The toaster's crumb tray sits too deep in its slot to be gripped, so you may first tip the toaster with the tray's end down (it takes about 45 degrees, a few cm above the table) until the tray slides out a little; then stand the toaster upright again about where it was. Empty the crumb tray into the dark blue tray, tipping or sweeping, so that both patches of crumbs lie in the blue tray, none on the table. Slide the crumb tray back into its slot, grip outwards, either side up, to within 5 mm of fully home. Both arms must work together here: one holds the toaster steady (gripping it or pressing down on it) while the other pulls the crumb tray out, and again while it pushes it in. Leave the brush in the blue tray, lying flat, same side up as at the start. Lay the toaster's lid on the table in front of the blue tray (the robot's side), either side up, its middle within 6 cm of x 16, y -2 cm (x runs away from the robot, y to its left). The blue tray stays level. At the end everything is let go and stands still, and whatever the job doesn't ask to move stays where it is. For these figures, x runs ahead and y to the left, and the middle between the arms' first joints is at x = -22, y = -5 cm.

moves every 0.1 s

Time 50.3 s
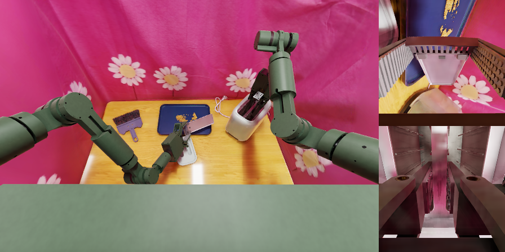C558 R581660369499600500428499569012e564588299 L499676348534551579470426560066e426578309

L537505421468489481490e513488499
L528499436476492486490e510491499
L516497461487495492490e506495499
L505499487496499498490e502499499
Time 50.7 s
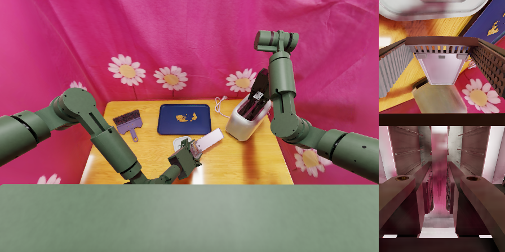C558 R581660369499600500428499569012e564588299 L509676325537566565453453575066e430575308

L501500498
hold
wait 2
L514508493493496494490e499509499
L544523479479487481490e497530495
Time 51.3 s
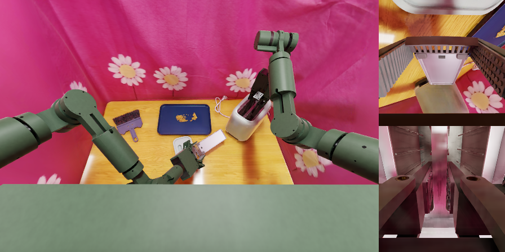C558 R581660369499600500428499569012e564588299 L515679322540569560445466576067e429578308

L560530473470481473490e495543490
L544523480475484479490e495535491
L515510492490493493490e497515496
L502502498
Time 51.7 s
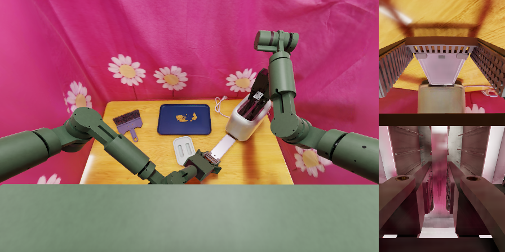C558 R581660369499600500428499569012e564588299 L530687315547574548428501569067e428589305

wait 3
L501500501
L503500503
L504500504
L505500505
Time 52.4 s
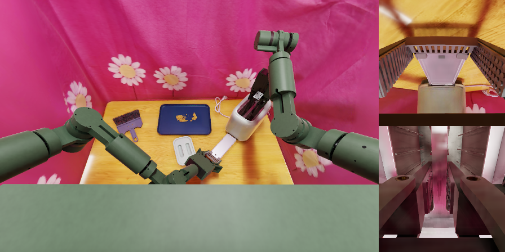C558 R581660369499600500428499569012e564588299 L531687317547575548428501569067e429589305

L507499507
L508499509
L509500510
L509500510
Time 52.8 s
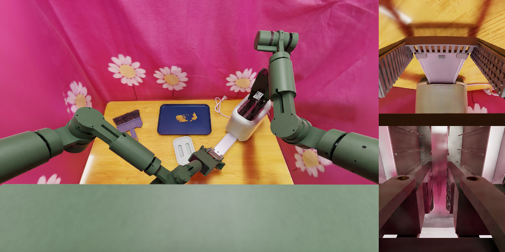C558 R581660369499600500428499569012e564588299 L535686321547574548428500569067e431588304

L509500509
L508500508
L508500508
L509500510
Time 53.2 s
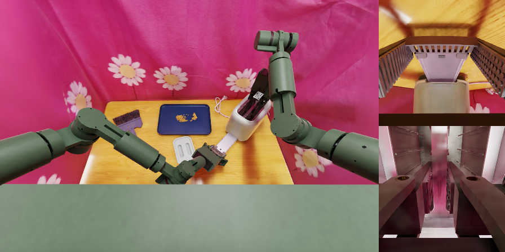C558 R581660369499600500428499569012e564588299 L538687325547574548428500569067e433588303

L510500510
L509500510
L509500510
L510500510
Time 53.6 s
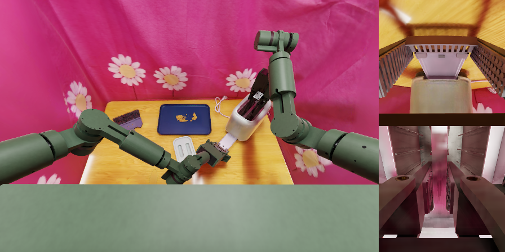C558 R581660369499600500428499569012e564588299 L543687329547574548428500569067e436588302

L507500506
L506500506
L509500509
L510500510
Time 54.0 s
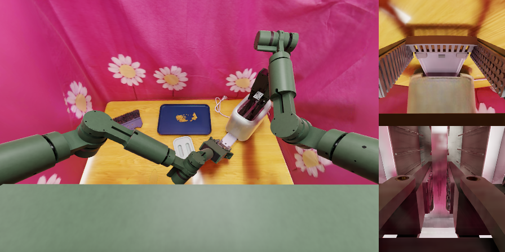C558 R581660369499600500428499569012e564588299 L546687333547574548428500569067e438588301

L509500510
L509500510
L509500510
L507500506e503506496
